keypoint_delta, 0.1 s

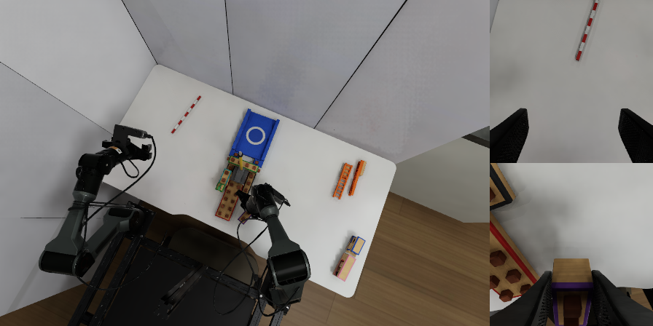R 19 1077 53, -16 97 -20, 74 -2 -67, 31. L -379 915 278, 14 85 51, 96 1 -27, 76. Camera 1151, 0 97 22, 100 0 0

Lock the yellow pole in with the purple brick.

R497478499512499499454500532 L500500500505500499496500502
